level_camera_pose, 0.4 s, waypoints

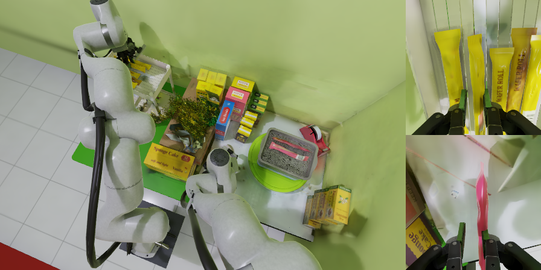R 60 1071 194, 0 100 0, 80 0 -60, 27. L -365 886 723, 1 100 0, -43 0 -90, 27. Camera 1134, 0 93 36, 100 0 0
R515768299500600500580500440027 L409721431501600500457500410027

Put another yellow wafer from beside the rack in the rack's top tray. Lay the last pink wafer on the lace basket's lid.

R518765299501600500585500448027 L409721431500600500457500410035
